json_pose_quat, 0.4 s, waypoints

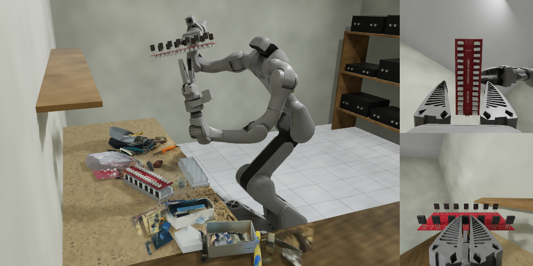R 459 55 749, 55 83 -12, 79 -56 -22, 21. L 481 122 671, 12 -24 96, -60 -79 -12, 119. Camera 980 1686 915, -32 -88 -34, -94 34 0
{"right": {"position": [0.459, 0.055, 0.749], "rotation": [0.377, -0.697, -0.276, -0.545], "gripper": 0.021}, "left": {"position": [0.481, 0.122, 0.671], "rotation": [0.306, 0.097, -0.096, 0.942], "gripper": 0.119}}

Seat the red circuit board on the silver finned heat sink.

{"right": {"position": [0.460, 0.054, 0.750], "rotation": [0.376, -0.696, -0.275, -0.546], "gripper": 0.000}, "left": {"position": [0.484, 0.102, 0.726], "rotation": [0.310, 0.092, -0.096, 0.941]}}
